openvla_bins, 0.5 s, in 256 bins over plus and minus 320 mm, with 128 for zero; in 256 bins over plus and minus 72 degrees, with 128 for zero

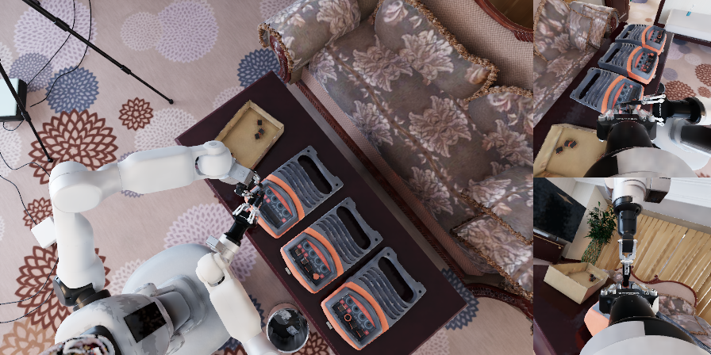R -21 57 1298, 52 -82 24, 78 33 -54, 21. L -23 52 1290, 42 36 83, -47 87 -14, 30. Camera 1447, 0 -20 -98

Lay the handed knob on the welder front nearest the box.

142 149 128 119 93 159 14 126 98 142 147 120 150 78
